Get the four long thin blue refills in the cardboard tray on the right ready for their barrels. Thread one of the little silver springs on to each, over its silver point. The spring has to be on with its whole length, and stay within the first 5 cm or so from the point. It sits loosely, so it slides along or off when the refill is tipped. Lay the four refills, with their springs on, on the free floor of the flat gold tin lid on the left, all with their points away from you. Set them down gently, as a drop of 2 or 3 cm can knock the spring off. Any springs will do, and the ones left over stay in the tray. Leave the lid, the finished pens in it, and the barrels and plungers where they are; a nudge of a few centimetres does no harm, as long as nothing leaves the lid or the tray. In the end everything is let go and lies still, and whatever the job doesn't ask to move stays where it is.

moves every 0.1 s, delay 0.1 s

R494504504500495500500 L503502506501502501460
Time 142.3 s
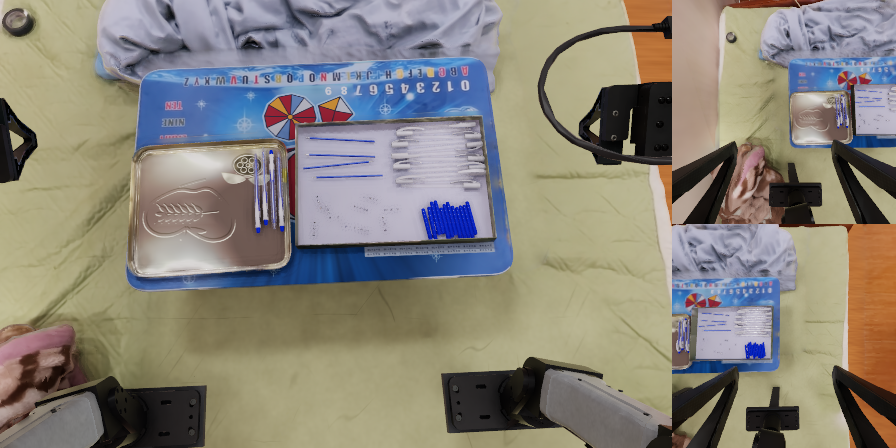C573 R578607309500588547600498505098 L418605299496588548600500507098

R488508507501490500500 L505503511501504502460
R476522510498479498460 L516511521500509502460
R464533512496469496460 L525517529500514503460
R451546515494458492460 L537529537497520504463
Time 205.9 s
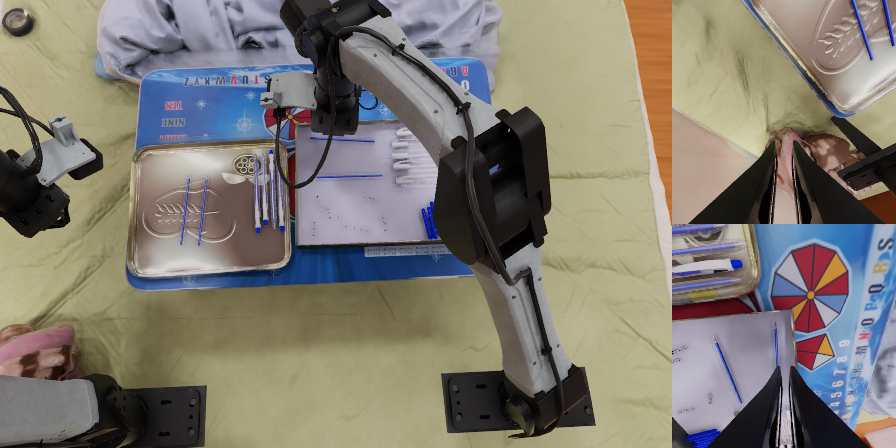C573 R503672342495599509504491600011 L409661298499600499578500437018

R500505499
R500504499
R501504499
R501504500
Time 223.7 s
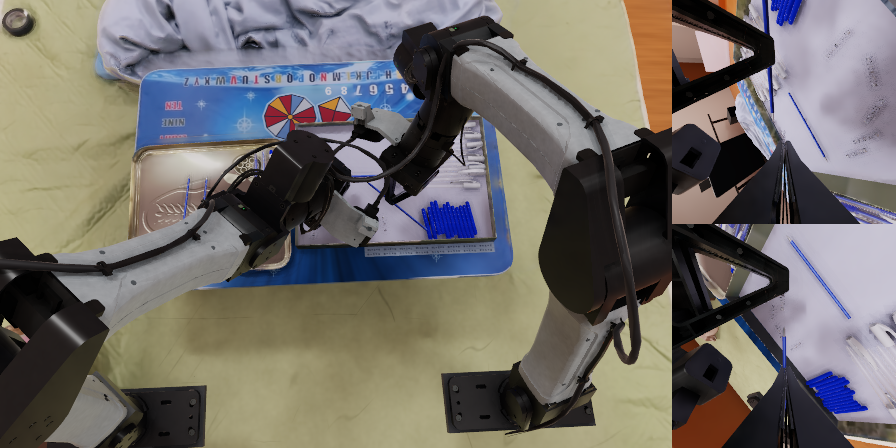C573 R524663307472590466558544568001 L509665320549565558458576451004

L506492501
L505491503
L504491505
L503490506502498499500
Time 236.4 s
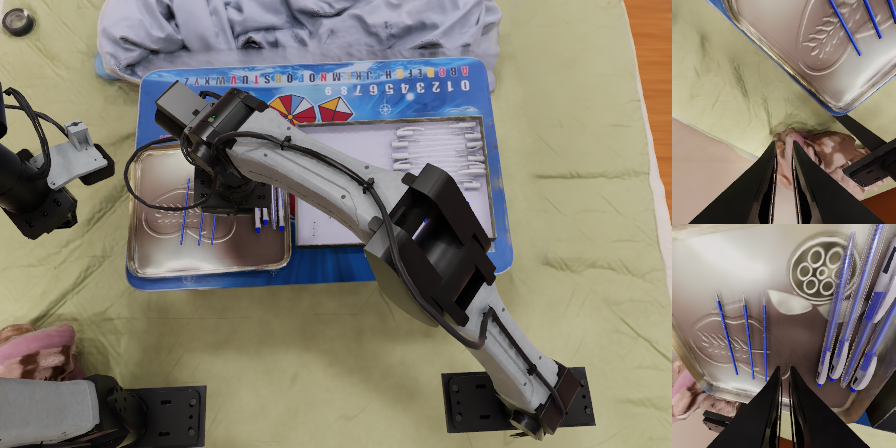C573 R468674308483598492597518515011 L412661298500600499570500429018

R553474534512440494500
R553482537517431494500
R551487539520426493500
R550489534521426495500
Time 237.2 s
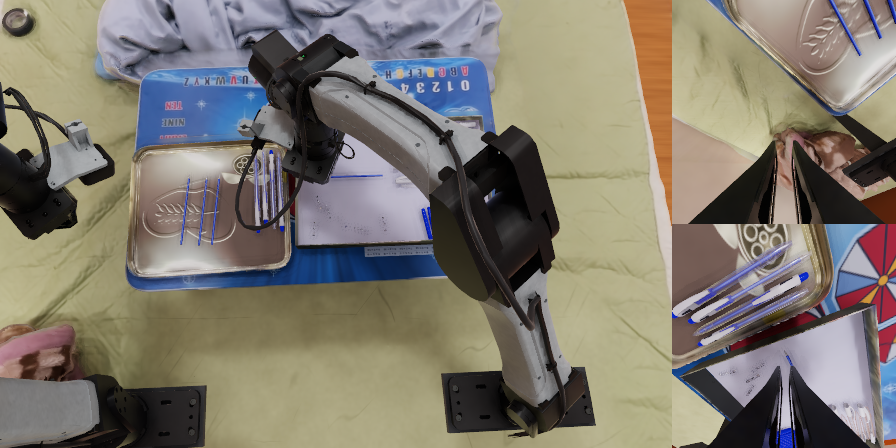C573 R498673322498600501528500596011 L412661298500600499570500429018

R518495508507469501500
R507491508506481502500
R502486508506489503500
R499482508506494504500
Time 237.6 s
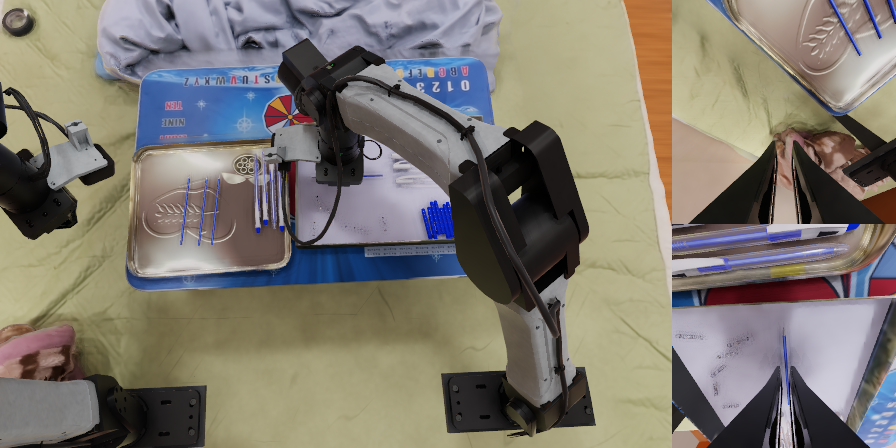C573 R506678323500600502498498600011 L412661298500600499570500429018

R499481508505497504500
R498480508505498504500
R498480507505499504500
R498480507505499504500
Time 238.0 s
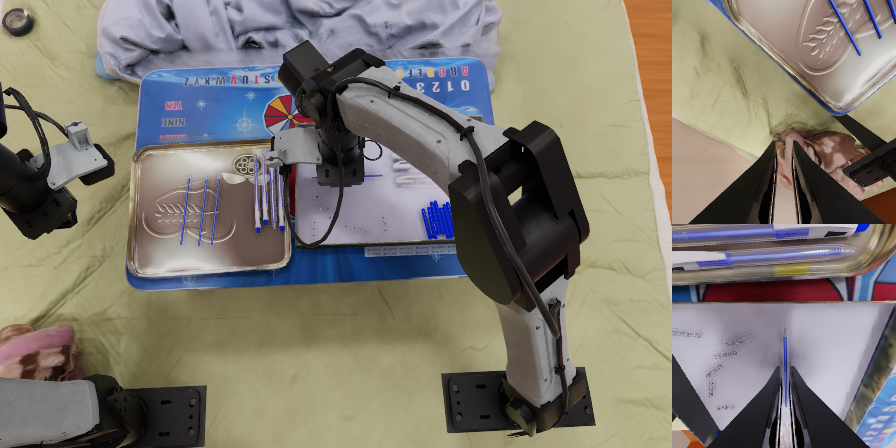C573 R506678323499600502496498600011 L412661298500600499570500429018

R498482506504499503500
R499488504502499502500
R500496502
hold
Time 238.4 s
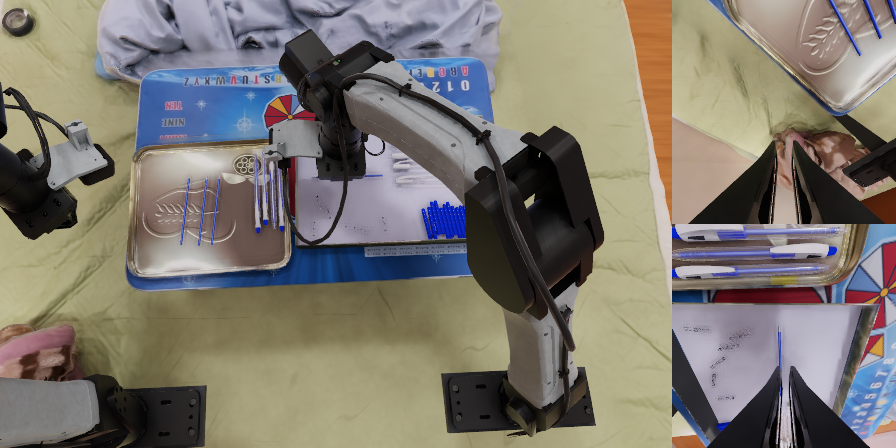C573 R505673324496600506494493600011 L412661298500600499570500429018

hold
hold
hold
hold
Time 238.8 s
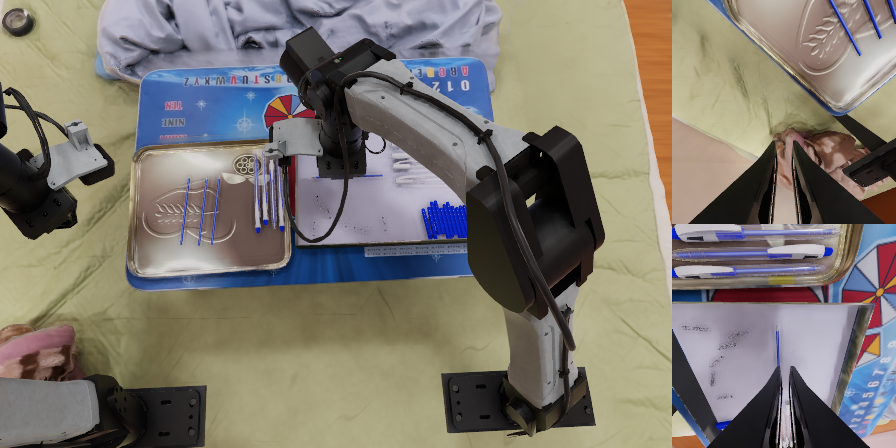C573 R505672325496600507494493600011 L412661298500600499570500429018

R500502499
R500503499
R500503499
R500503499
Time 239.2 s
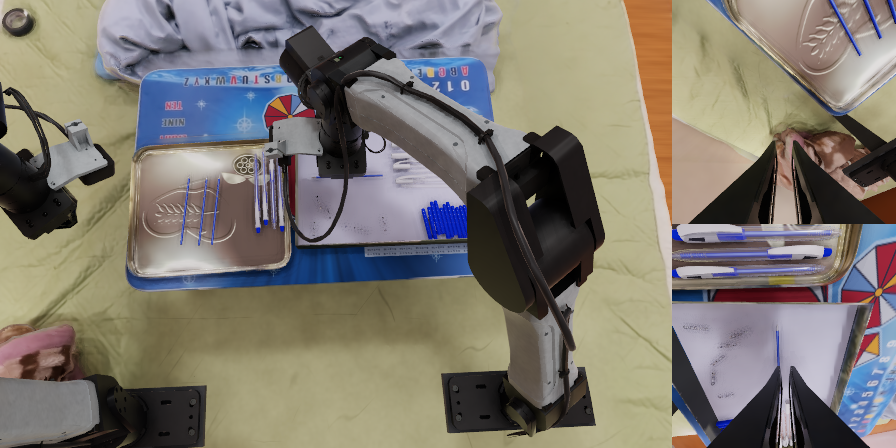C573 R505672325496600506494493600011 L412661298500600499570500429018

R500503499
R500503499
R500503499
R500503500
R501503500
R500503500
R500502500
R500503500
R500502500
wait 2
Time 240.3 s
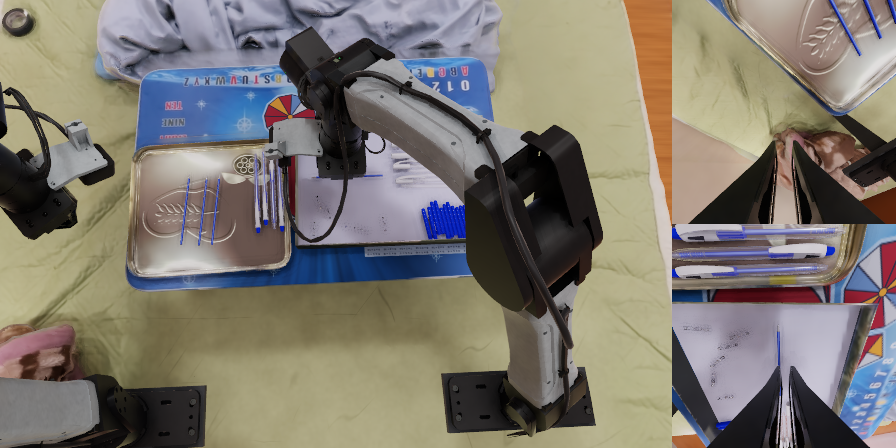C573 R505673324496600506494494600011 L412661298500600499570500429018

hold
R500502500
R501505500500502500500
R503510498499502499500
R505516495497503498500
R507521493495503497500
R507523493495502496500
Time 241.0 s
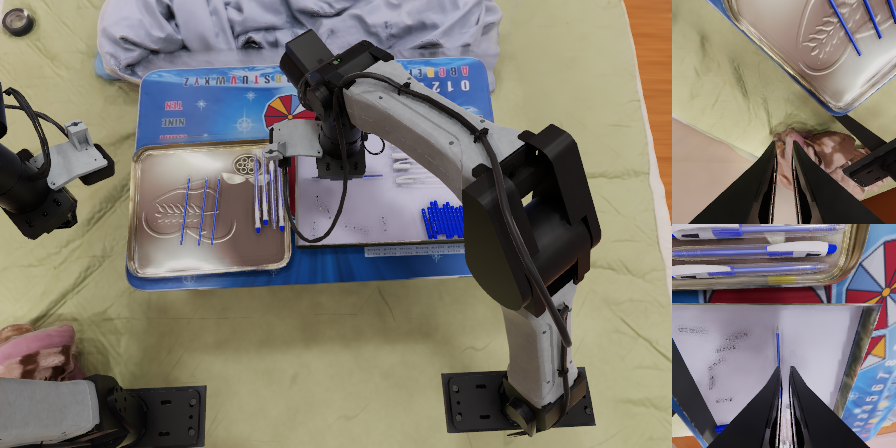C573 R505675324496600505495495600011 L412661298500600499570500429018

R505518494496502497500
R504513495497501498500
R503508496
R503506496
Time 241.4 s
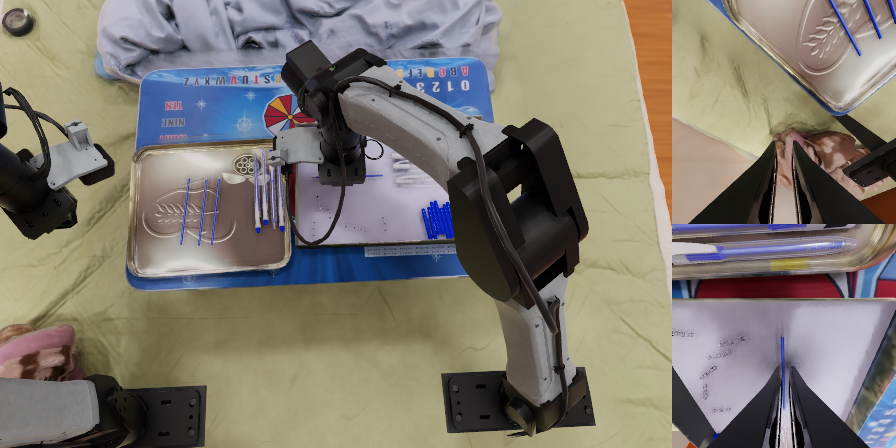C573 R506679323499600502495498600011 L412661298500600499570500429018

R503505496
R503505496
R503505496
R503505496
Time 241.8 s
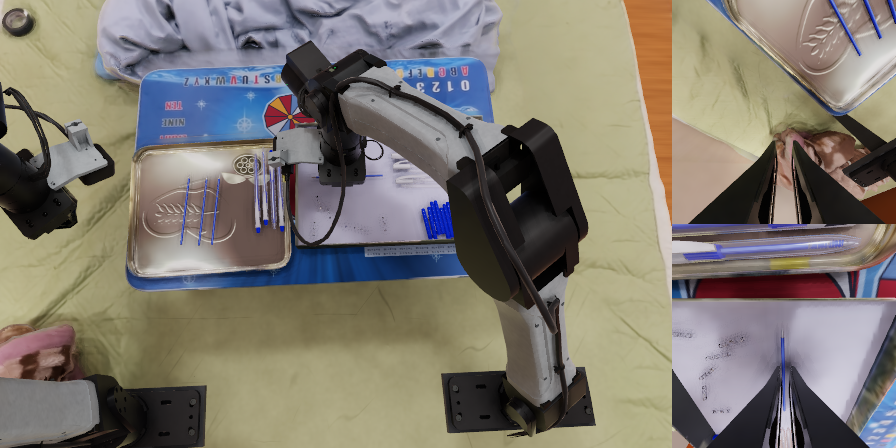C573 R506680323499600502495498600011 L412661298500600499570500429018

R502504497
R501501499
R501501499
R501501499
R501502499499501499495
R501501499499501499495
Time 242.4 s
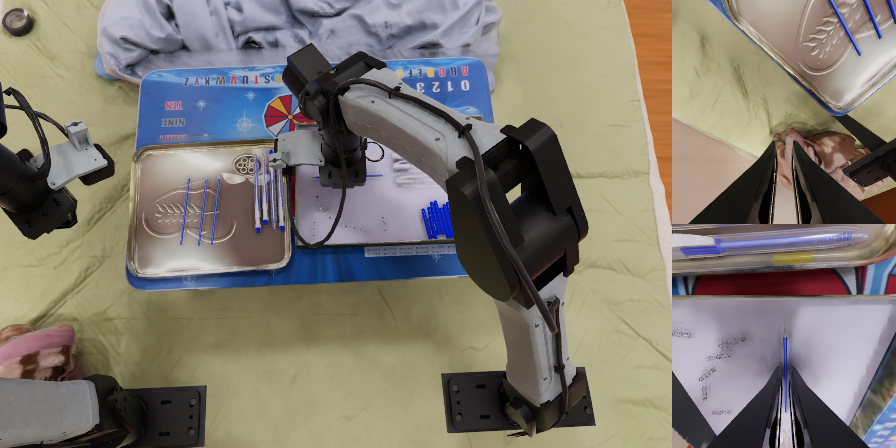C573 R507680323499600501496499600007 L412661298500600499570500429018

hold
hold
hold
hold
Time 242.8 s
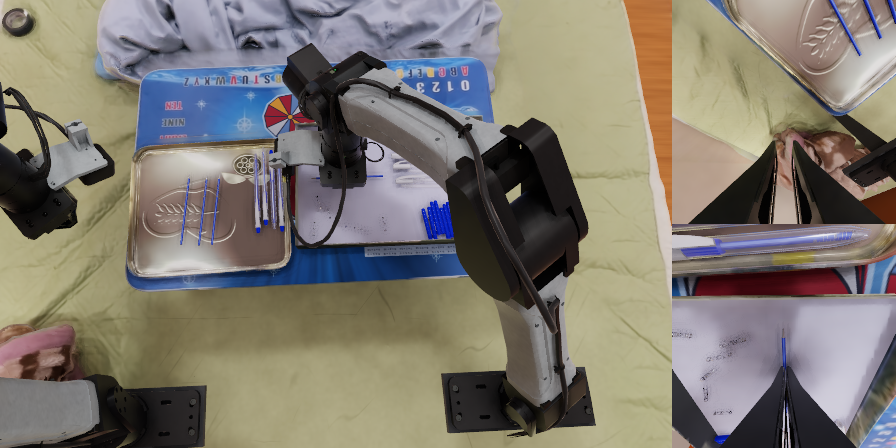C573 R507680323499600501497499600003 L412661298500600499570500429018

R501501499500500499496
hold
hold
hold
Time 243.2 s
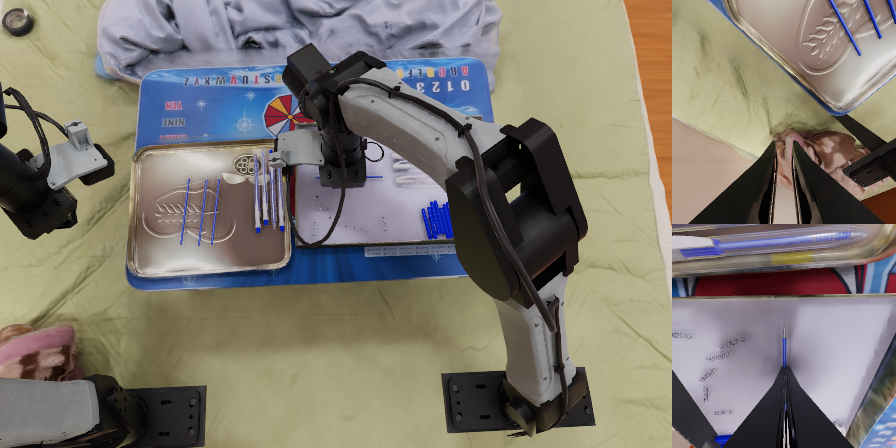C573 R507680323499600501497499600001 L412661298500600499570500429018

hold
R501500499500500499509 L501500500
R501498499 L503500501
R502486499502500501500 L514500501501504501495
R502475499504500503500 L525500502501508501495
R505460494504501504500 L544500502502514501495
R507445488504501505500 L556498501503517501500
R515439487500510507500 L569496501504521501500
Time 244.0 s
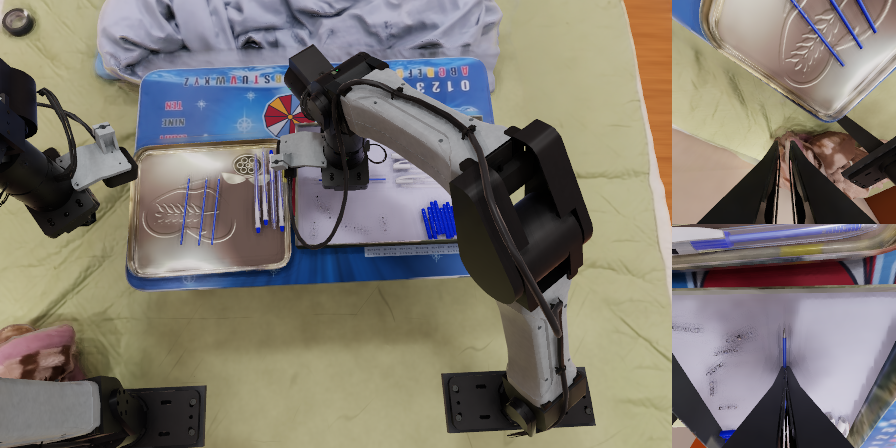C573 R508678321500600500497500600001 L421662299500600498562499422012

R523441486495518508500 L578495502505523501500
R538458486486531509500 L587497501504526500500
R546470488479541510500 L593498501504527500500
R553476493477549513500 L596498502503528500500
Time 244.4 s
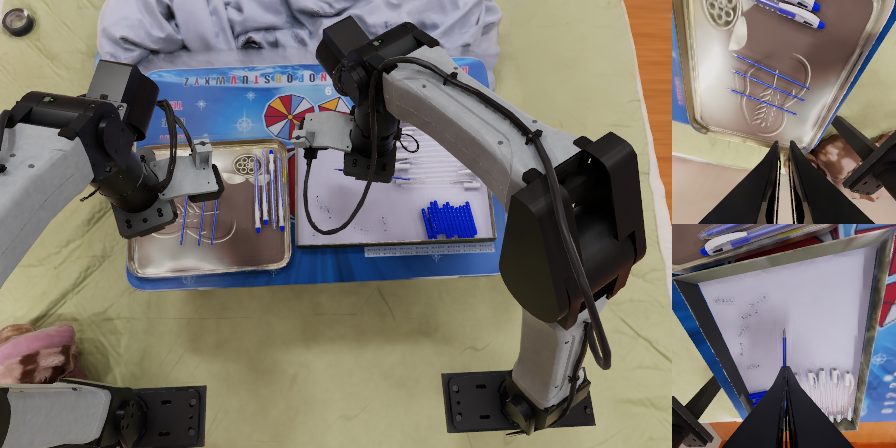C573 R518666319496600493517507598001 L448661299499600501534501406012

R556477497477554516500 L598499505503528500500
R557482498481552517500 L596500505502528500500
R556486497484549517500 L593500505502527499500
R543489494489538514500 L586503505503526499500
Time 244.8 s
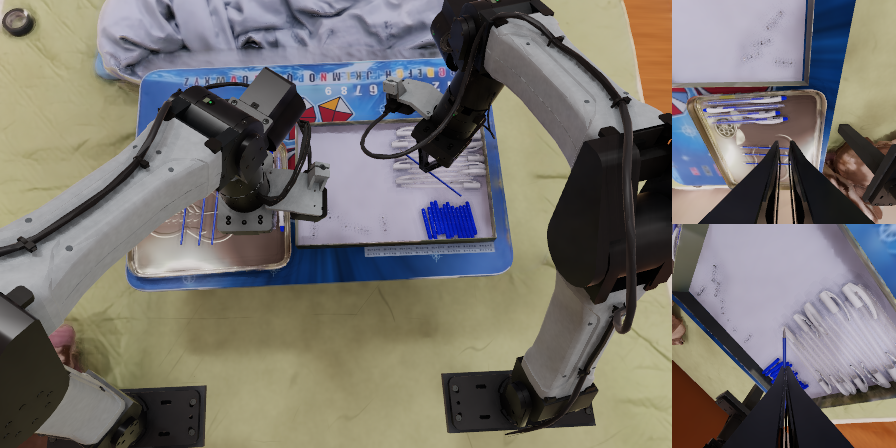C573 R544666321475594476569535564001 L485661302502600504496504400012

R532488496494528511500 L580506505503525498500
R512486497499515508500 L567513503503522499500
R499484498502507506500 L558518504503519499500
R492483499504503505500 L540522502502515500500
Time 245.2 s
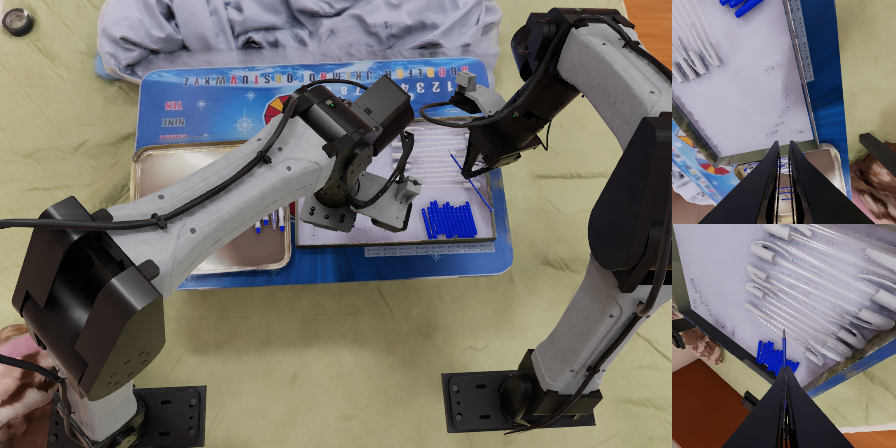C573 R554667320465590475580543542001 L507663304505600506474507404012

R492483500504501504500 L529522502501511500500
R493483501505501503500 L514518501501507500500
R494483502505500503500 L508512500500504500500
R494483502506500503500 L505507500
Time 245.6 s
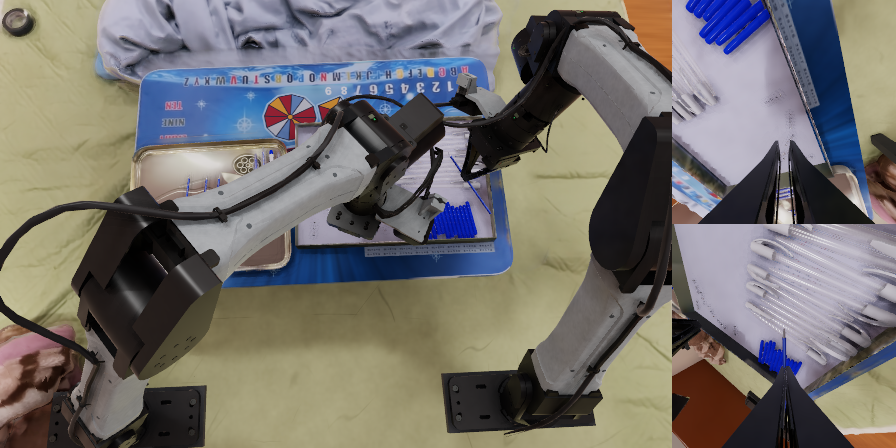C573 R554667319463590475580544540001 L515670304504600505465506407012

R494485502505500503500 L503506499
R495490501503500502500 L503506499
R497497500 L503506499
L503506498
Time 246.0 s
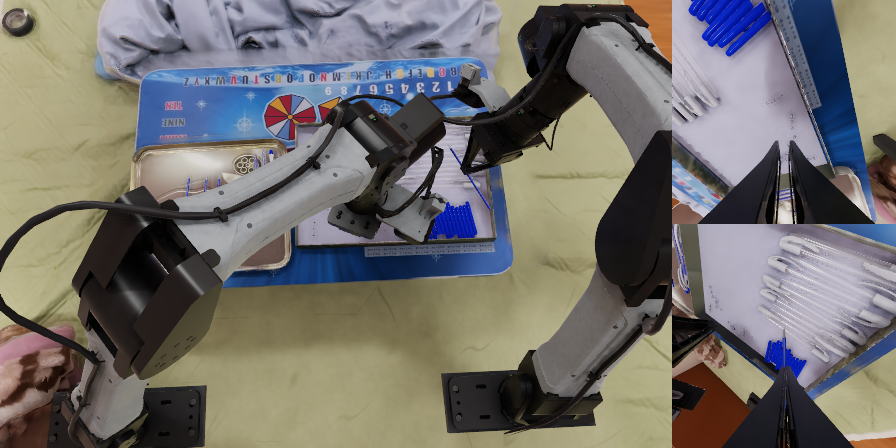C573 R552663320461590479579544542001 L515670304505600505464506407012

L503506498
R501502499 L503506499
R501502499 L501505499
L501503499
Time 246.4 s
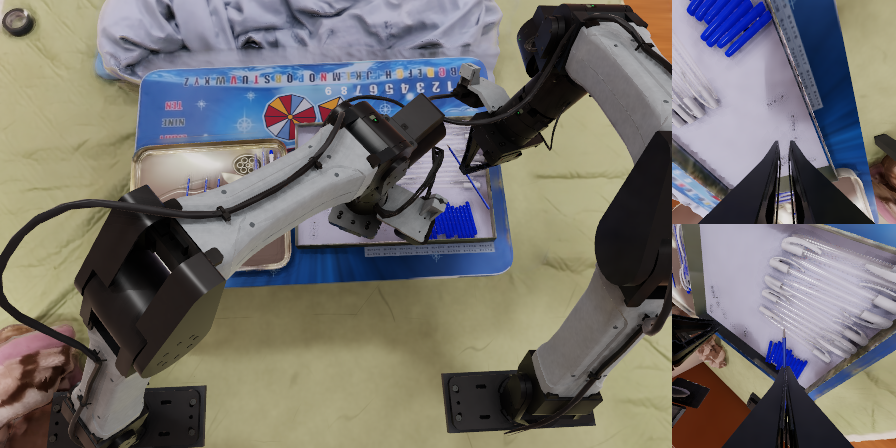C573 R552663320461590479579544542001 L515671304505600505464506407012

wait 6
L499503500500498501500
L499506499
L496512497499495502500
L493518496497494504500
L492521496496494505500
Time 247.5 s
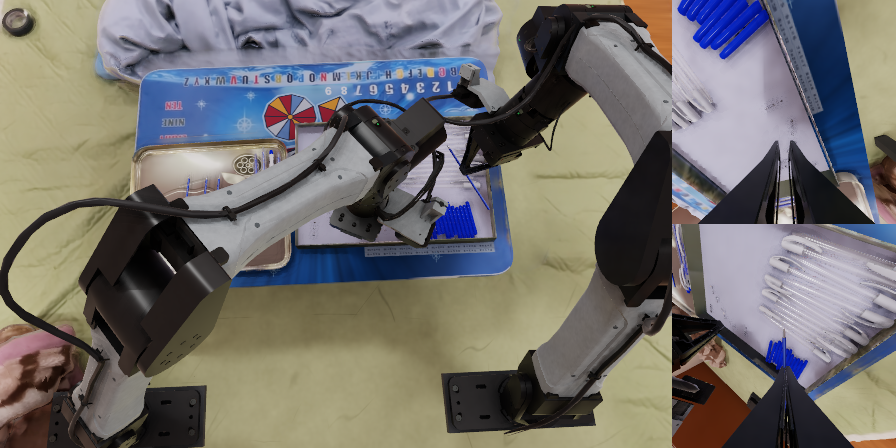C573 R552663320461590479579544542001 L515673303504600504464505407012

L493522497496495505500
L494517498497496504500
L495512498498497503500
L496507499499498502500
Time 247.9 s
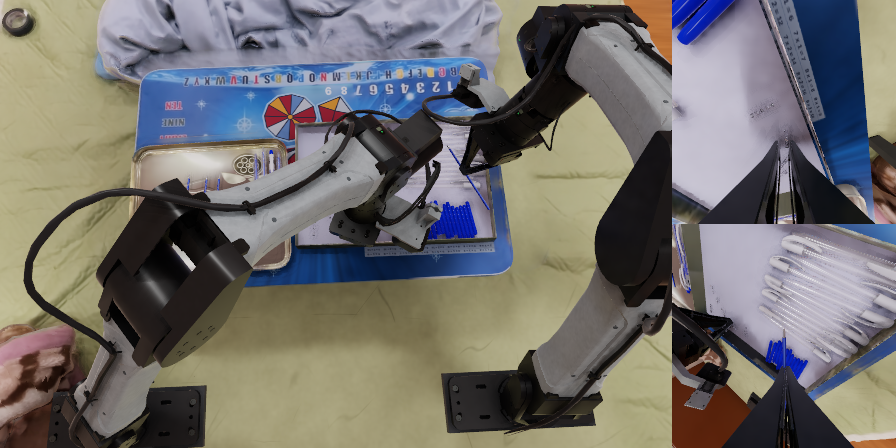C573 R552663320461590479579544542001 L514679302500600501467500406012

L496504500
L496503500
L496503500
L496503500
L496503500
L497503499
L497502499
L498501500
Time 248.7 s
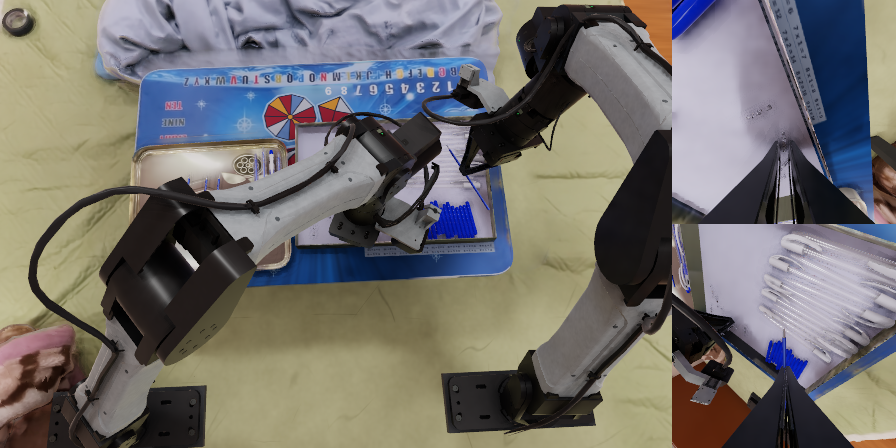C573 R552663320461590479579544542001 L514680302499600500467500406012

L498501500
hold
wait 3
L498501500500500501495
L499501500500500501495
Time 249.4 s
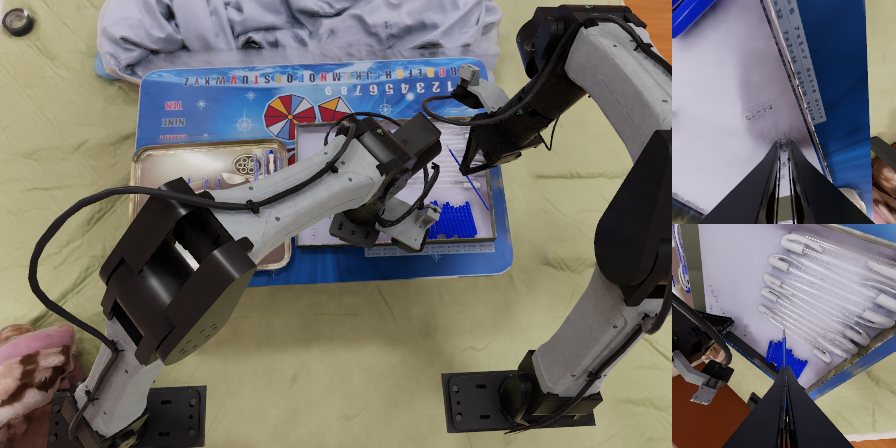C573 R552663320461590479579544542001 L514680302499600500468500405009

L498501499500500501495
L498501498499500501495
L498501499
L498501499
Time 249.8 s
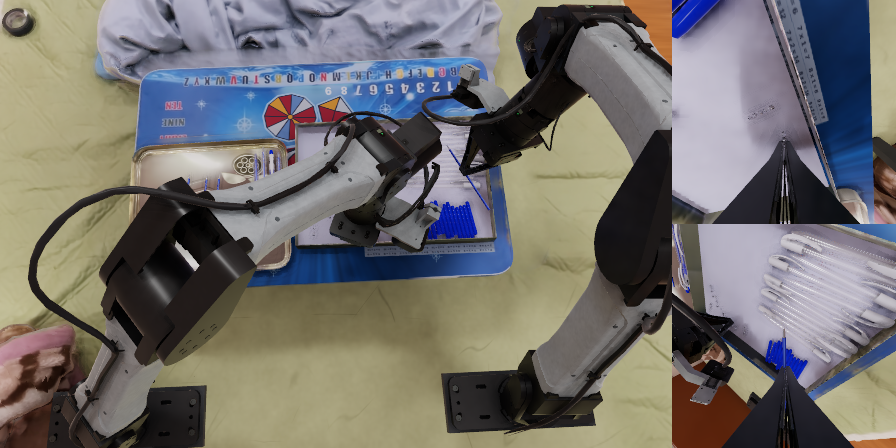C573 R552663320461590479579544542001 L514680302499600501468500405003

L498501498
L498499498500500501509
L498498498
L498487499501500499500
L497476499503500497500
L508459514513500489500
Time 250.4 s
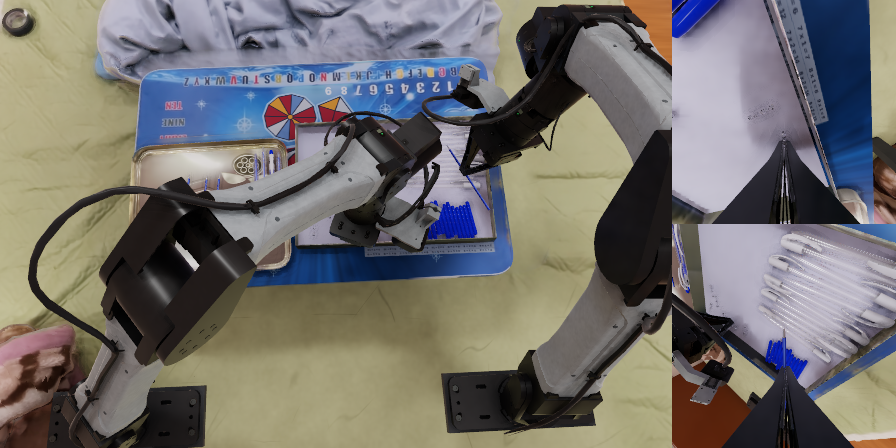C573 R552663320461590479579544542001 L514680302499600501468500405004

L520441530523500482500
L534421553540505469500
L543406568553509460500
R496500500500498500500 L528413563558517459500
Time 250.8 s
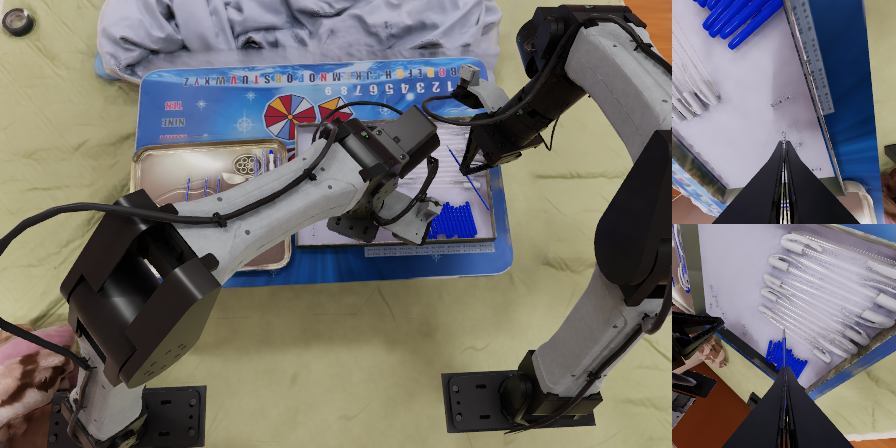C573 R552663320461590479579544542001 L515671307511598517468520408004

R492500499501497500500 L517420561560523459500
R468500488500488500500 L493453550552523472500
R445499478500480500500 L481475541544521483500
R428498471501473501500 L489485527532517491500
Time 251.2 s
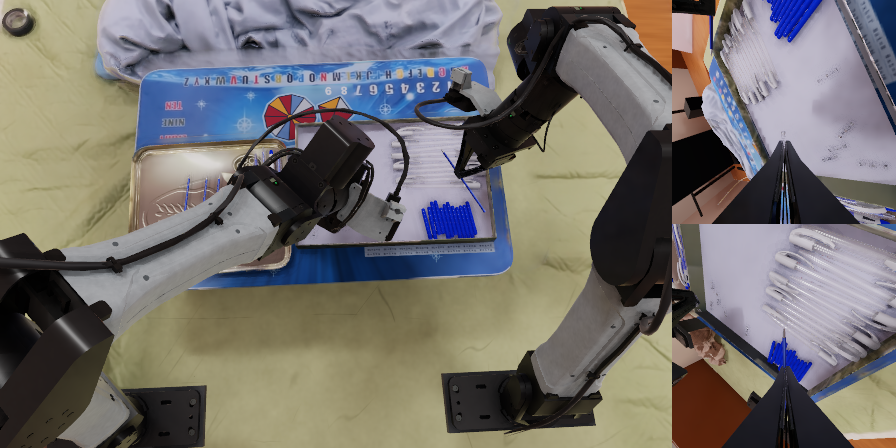C573 R545664316464589473575545548001 L508668318540577551462564433004

R424496471502472501500 L499487517522513495500
R448494482503481501500 L515472514518509493500
R469494492503489502500 L520469511514507492500
R489494503503497502500 L519470508511505492500
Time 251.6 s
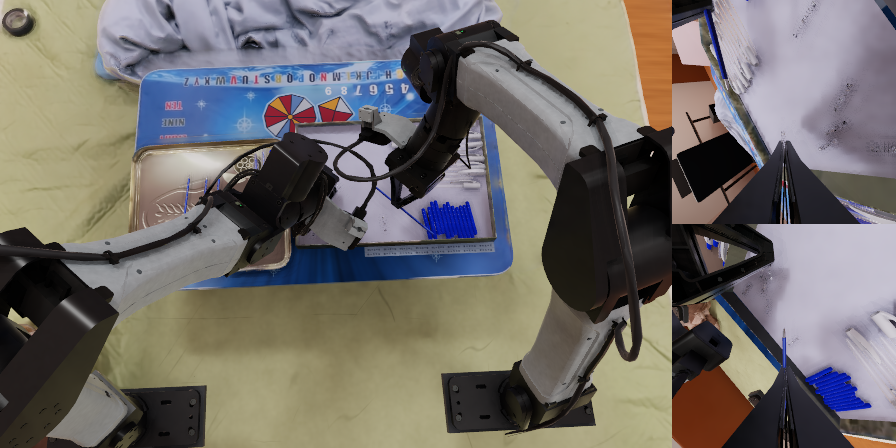C573 R525664305473589464559545567001 L504672319543571555456570444004

R496494507503500502500 L518472507509504493500
R497495507503500502500 L516473507508503493500
R497495507503500502500 L514474507507503493500
R497495507503500502500 L513474508507502493500
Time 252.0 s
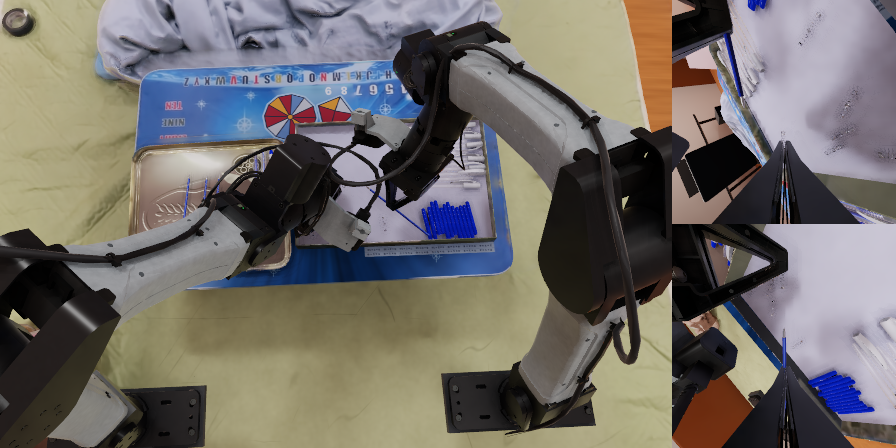C573 R525664306473589464559545567001 L505671319544571556455571445004

R497495507503500502500 L513474509507502493500
R497495506 L512474509507502493500
R498497504 L513474509507502493500
R498498502 L512475508507502494500
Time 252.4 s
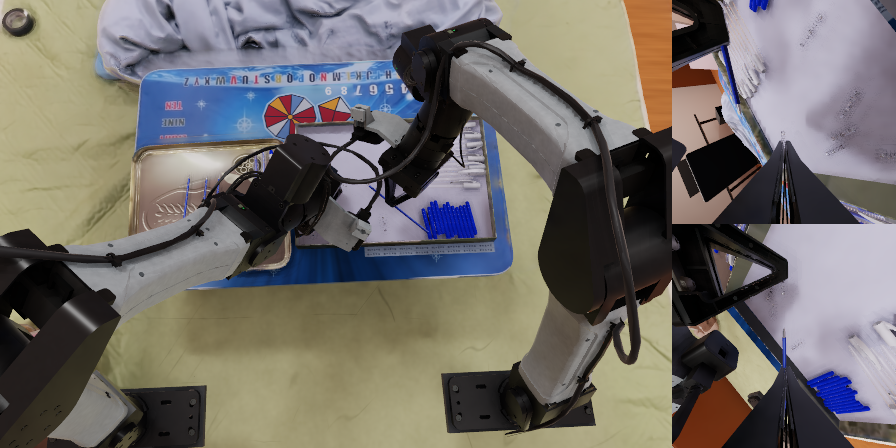C573 R524663307472590466559544568001 L506670319545570556456572446004

R499498501 L510477507506502495500
R499498501 L508480506505501496500
R499499501 L505485504504500497500
R499499501 L502493502
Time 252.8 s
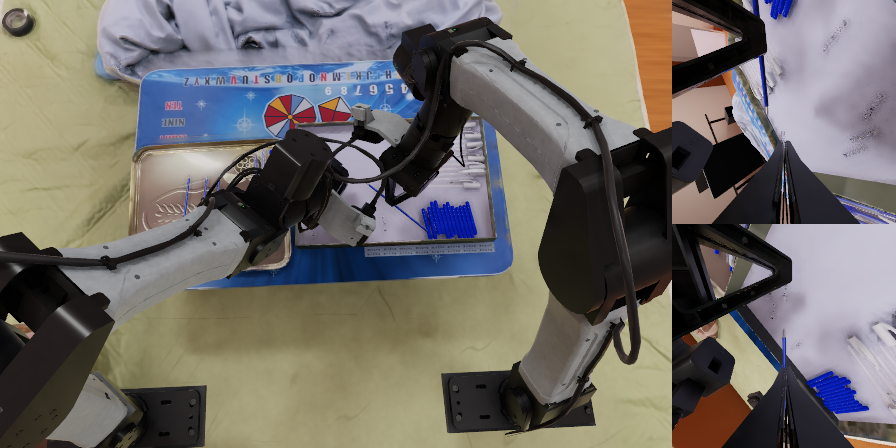C573 R524663307472590466559544568001 L508666321548565559458576450004

R498499501
L498503500
L497503500
L498503500
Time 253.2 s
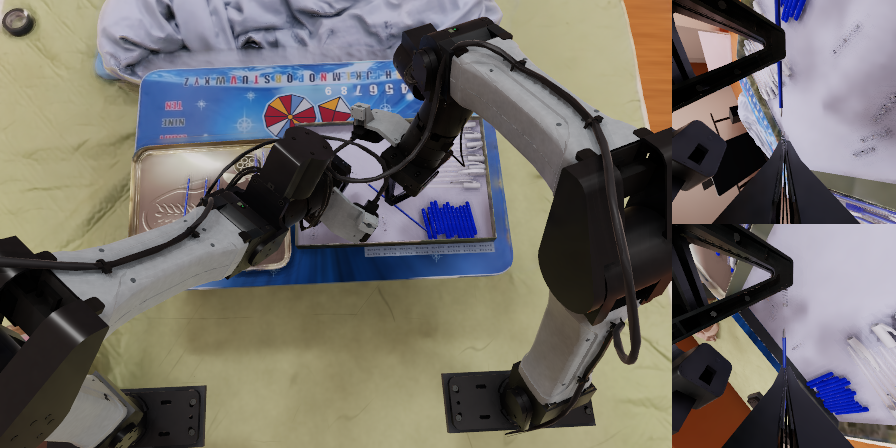C573 R524663307471590466558544568001 L509664321549563560459577452004

L498503500
L498503500
L498503500
L498503500
L498503500
L498503500
L498503500
L498503499
L499503499
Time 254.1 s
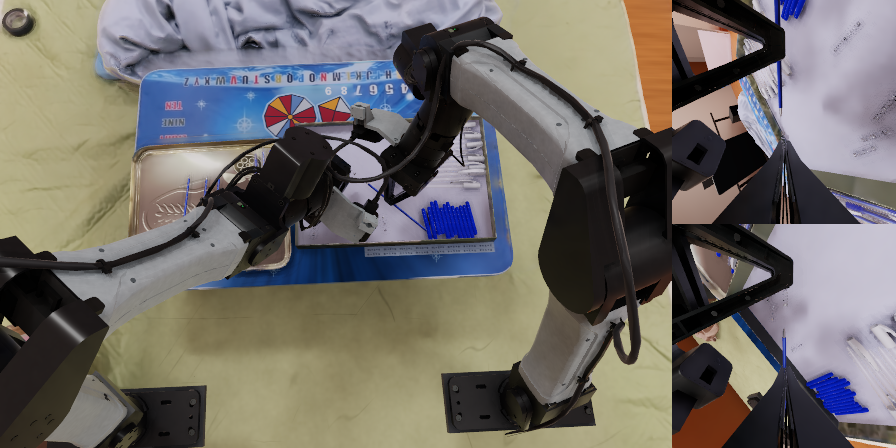C573 R524663307471590466558544568001 L509664321549564560459577452004

L499503499
L499503499
L499503499
L499503499
L499503499
L499503499
L501502498499501500500
L503501496
L504500495
L506500494498501499500
L507499494
L507498495
L505497497
